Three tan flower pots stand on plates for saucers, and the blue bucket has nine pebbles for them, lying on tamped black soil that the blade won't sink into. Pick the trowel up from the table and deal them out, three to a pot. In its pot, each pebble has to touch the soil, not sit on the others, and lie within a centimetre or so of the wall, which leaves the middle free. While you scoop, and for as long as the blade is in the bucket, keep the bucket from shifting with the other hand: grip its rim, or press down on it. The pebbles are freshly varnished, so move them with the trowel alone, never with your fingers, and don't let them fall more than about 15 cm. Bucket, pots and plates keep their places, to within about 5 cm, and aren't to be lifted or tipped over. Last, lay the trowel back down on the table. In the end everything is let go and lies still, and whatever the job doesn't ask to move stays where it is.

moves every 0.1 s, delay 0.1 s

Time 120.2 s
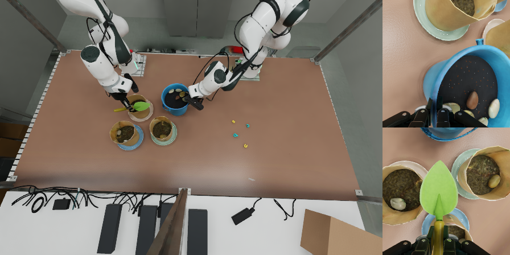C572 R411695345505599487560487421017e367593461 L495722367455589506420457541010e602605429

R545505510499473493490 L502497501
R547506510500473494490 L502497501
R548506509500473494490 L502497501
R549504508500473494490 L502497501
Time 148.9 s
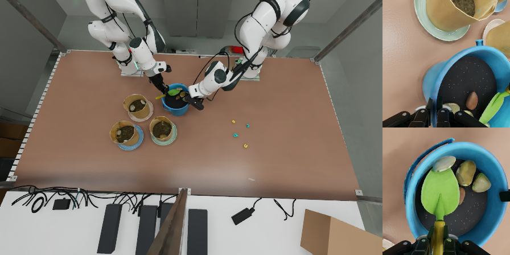C572 R459717380529593476575462446017e385594477 L496722366455589506420457541010e602605429

R504500502
R504500502
R504500502
R503500502
R503500502
R503500502
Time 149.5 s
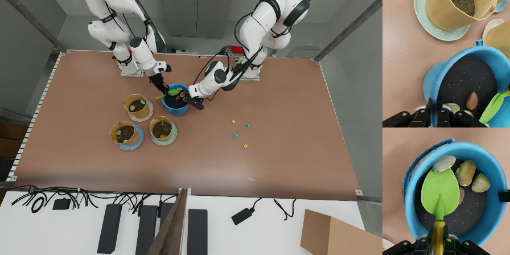C572 R459716380530592475575462446017e385594477 L496722366455589506420457541010e602605429

R503500502
R502500502
R502500502
hold
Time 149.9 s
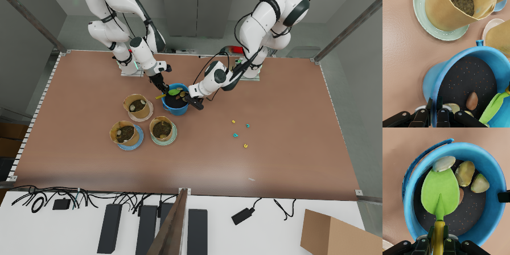C572 R459716380530592475575461446017e385594477 L496722367455589506420457541010e602605429

hold
hold
R501500500502502501490
R500500500504503502490 L502501500
R500500500507505505490 L502501500
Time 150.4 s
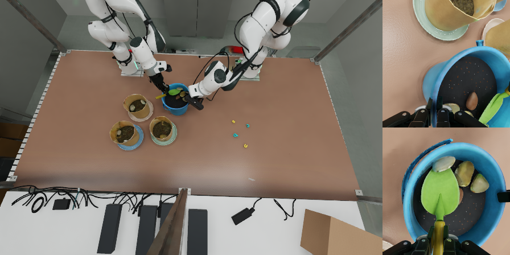C572 R459716381530592476574462444017e385594477 L496722367455589506420457541010e602605429

R500499499509505508490 L502501500
R500498498511506510490 L502500500
R500498498512506511490 L502501500
R500498497512507511490 L502501500
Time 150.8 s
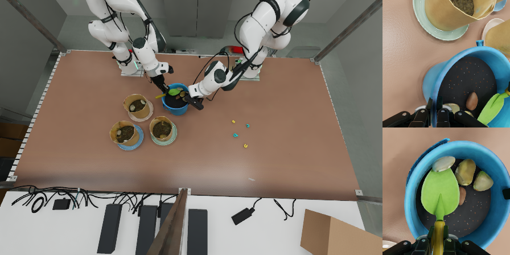C572 R459717381522596482572472436017e386594477 L496722367455589506420457541010e602605429

R500498496512507511490 L502501500
R501499495512507510490 L502501500
R501500493513506509490 L502501500
R501501492514505505490 L502501500
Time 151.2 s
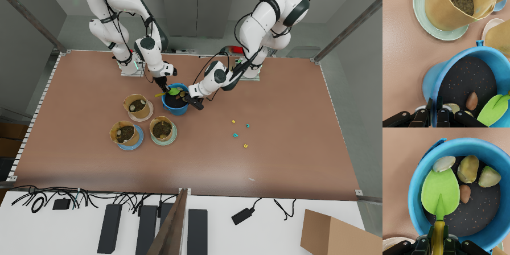C572 R458715383508599490568487427017e388595473 L495722367455589506420456541010e602605429

R501502491515504501490 L502501500
R501502490514501495490 L502501500
R502502489512500490490 L502501500
R502500489511498488490 L502501500
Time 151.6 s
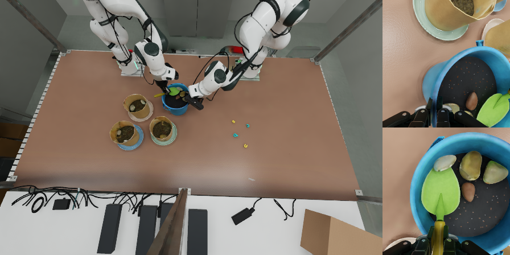C572 R457717383503600500564498423017e385594464 L495722367455589506420456541010e602605429

R503498489509498487490 L502500500
R503497490508497486490 L502500500
R502497490508497486490 L502501500
R501497491508497486490 L502501500
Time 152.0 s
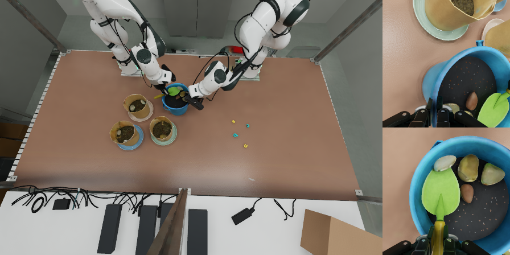C572 R457717382513599508563498423017e383594460 L495722367455589506420456541010e602605429

R499498492508497485490 L502501500
R498492489507497485490 L502500500
R496487486506497486490 L502501500
R495482483505498489490 L502501500
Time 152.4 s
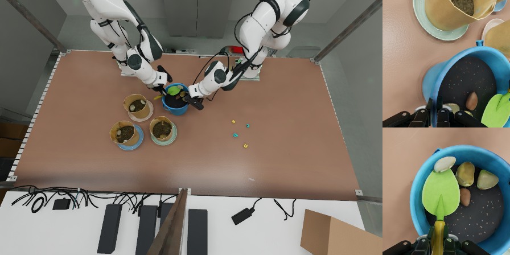C572 R457716382525596515564496423017e382594459 L495722367455589506420456541010e602605429

R494478480503498492490 L502500500
R496480481501499494490 L502501500
R497484483500499495490 L502501500
R496489486499499496490 L502501500
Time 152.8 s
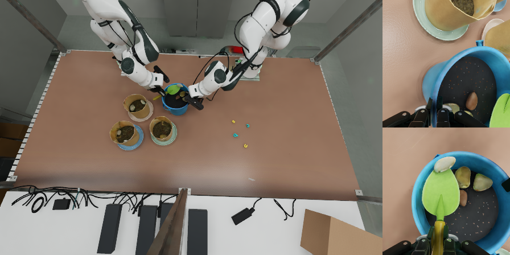C572 R457713381530593520564496423017e381594458 L495722367455589506420456541010e602605429

R495492487499498497490 L502501500
R494493487498498497490 L502501500
R494493487498499498490 L502501500
R494493488 L502501500
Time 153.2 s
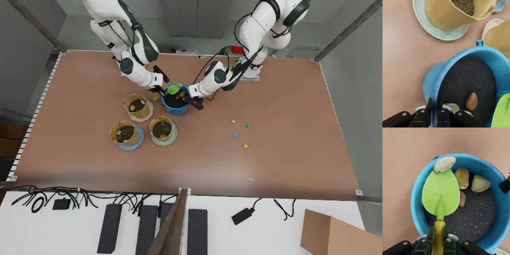C572 R457712380532593520564494424017e381594458 L495722367455589506420456541010e602605429

R496495491 L502501500
R498497496 L502501500
L502501500
R501500502 L502501500
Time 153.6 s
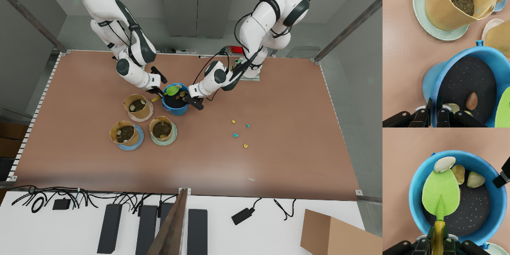C572 R456710377533593519564493424017e381594458 L495722367455589506420456541010e602605429

R501501502 L502501500
L502501500
L502501500
L502501500
L502501500
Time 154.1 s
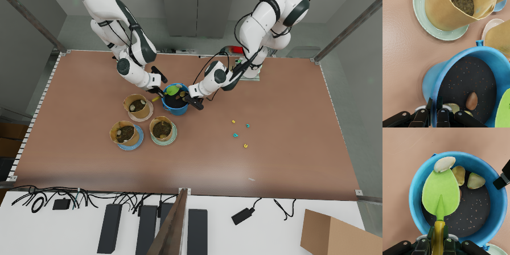C572 R456710377533593519565493424017e381594458 L495722367455589506420456541010e602605429

L502500500
L502501500
L502501500
R498500500501500499490 L502501500
R497499499502500498490 L502500500
R489498492503501497490 L502501500
R480497486503501496490 L502501500
R470497477502502495490 L502501500
R465497472502502495490 L502501500
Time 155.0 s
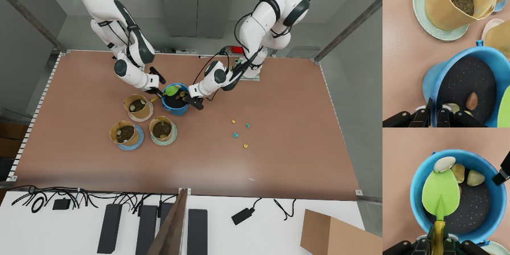C572 R453710375534592520563493423017e381594458 L495722367455589506420456541010e602605429

R465497472501502496490 L502501500
R466497471501501497490 L502501500500500499514
R468497471501501497490 L502501500500500499508
R467498469501501497490 L502501500500500499508
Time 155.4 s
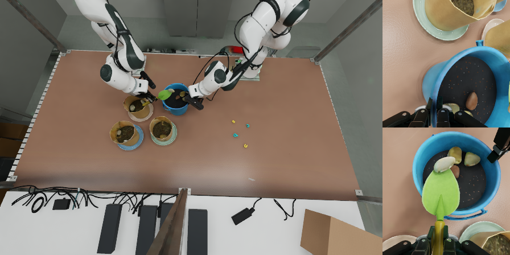C572 R441709367537591518559491420017e379594457 L495722367455589507420456540014e602605429

R476500477 L502499499
R474502476501499498490 L502495497499500499518
R473504474501499498490 L502492496498500500518
R468504469501499497490 L502492495498500500518
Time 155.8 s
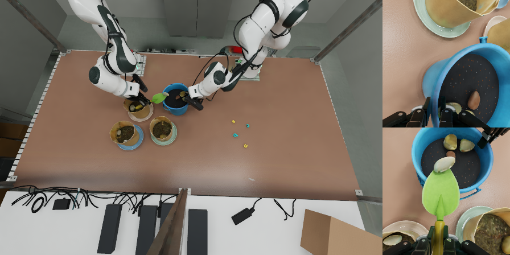C572 R432708361538591515556490418017e377594455 L496724368455589508419456540025e602606428

R476505474502499497490 L502493496498500500505
R474506473503499496490 L503493496498501499500
R472506471503499496490 L503493497499503499500
R468506468502499496490 L504493497499504499500
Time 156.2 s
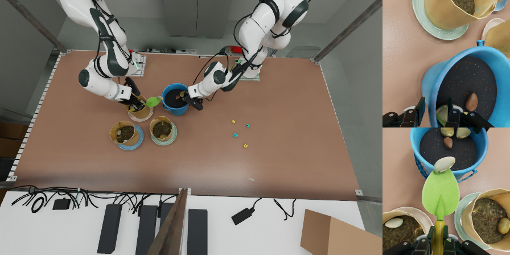C572 R423707354538592512554489417017e373595452 L495722367455589507420456540036e602606428

R476507474502499496490 L505495498499504498500
R474508473502499496490 L504494496499508498500
R472509472502499497490 L504492494499512498500
R467508468502499498490 L502490491498515498500
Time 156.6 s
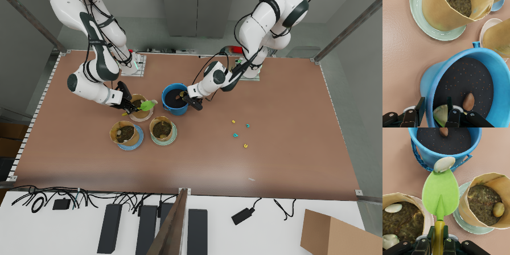C572 R414707347539591510552487415017e368596448 L494720367455589509421456542036e602606428

R475509474502499497490 L503493491498513499500
R474510472502499497490 L500497489498514499500
R471511471502500497490 L497501489499517499500
R466511468502500497490 L494503487499519499500
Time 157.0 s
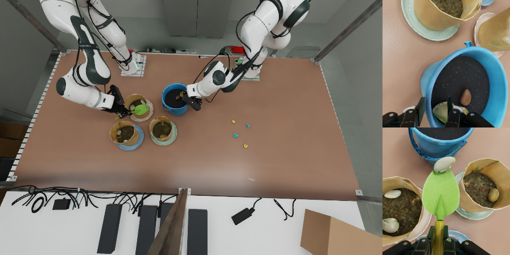C572 R405706340540591509550486415017e364597444 L494716365457589513425457550036e602606427

R473512474503499497490 L494506487499515499500
R472513472503499497490 L492509485500516500500
R470514470502500497490 L491510485500517500500
R465514466502500497490 L489510484500520500500
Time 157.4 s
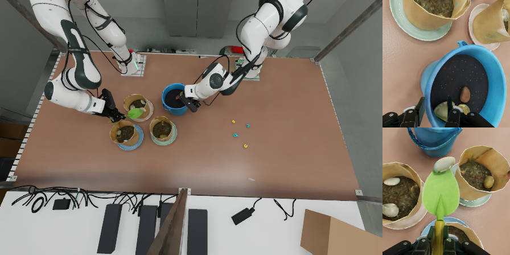C572 R396705333540591507548486413017e359599440 L493715363459589518432457560036e601608424

R473515473502500498490 L491510486499515500500
R471516472502500498490 L489510486499516500500
R469517471502500498490 L488510487499517500500
R464517468502500498490 L486509487500520500500
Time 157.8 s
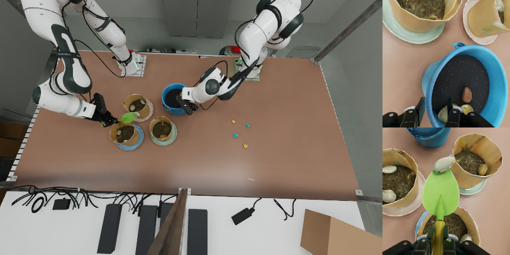C572 R388704326541591505546484412017e354602436 L491715361462590523441457569036e599613419

R461521465502501498490 L483510487500521500500
R460525463502501498490 L480512487500522501500
R465528467503501498490 L480514488500521501500
R467535468502500498490 L479518490500521501500
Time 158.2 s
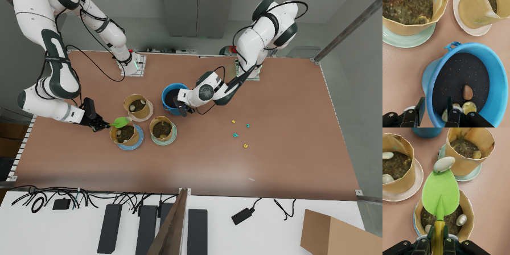C572 R376704318541591502543483411017e349605432 L488715359467590530454457578036e596619414

R469540468502500499490 L479520491499521501500
R478544473501500504490 L483519492499516501500
R487546479500500508490 L486518493499512501500
R502544487498500514490 L491514494500508501500
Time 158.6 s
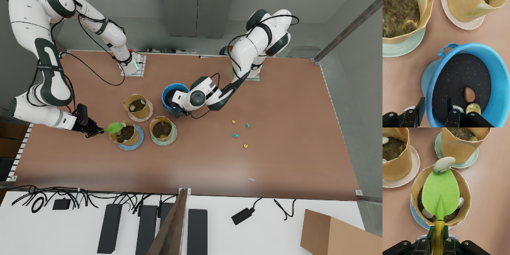C572 R367708311541591501541482411017e344610426 L483718358472590534466457584036e591627409

R514540495497501520490 L496511495500506500500
R521536503498502524490 L498508495499505500500
R522533511499502526490 L499508496499505500500
R516528516500504527490 L499508497499505500500
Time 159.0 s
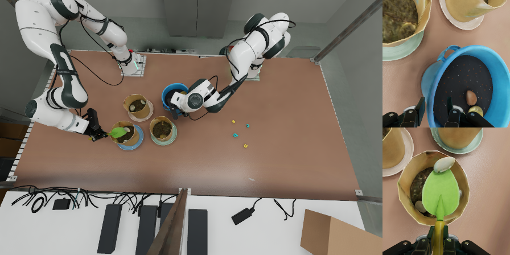C572 R372715308525597497543486411017e349610424 L482719357472589536468457584036e589630408

R510524516501505527490 L499509498499505500500
R505523515502506525490 L498508498499504500500
R503523513503507523490 L497506499
R501524512506508520490 L498503499
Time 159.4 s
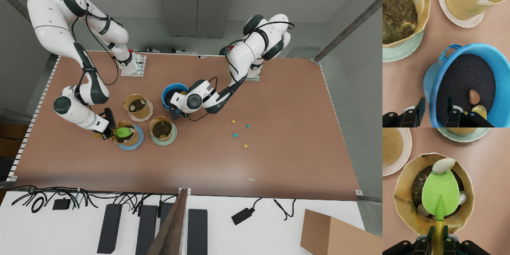C572 R378716311501600497540497408017e358608424 L482721357474590536471458586036e589631407

R499523511509509518490
R497521508513512516490
R496520503515514514490 L501498500
R496523497517515512490 L501499501
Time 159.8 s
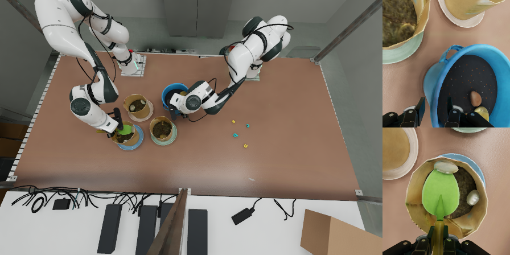C572 R379715317485599506529510405017e363609423 L482721356474590536472457586036e588633407

R496528494518516511490
R494531493517515511490
R494532493515514510490
R491529494511509509490
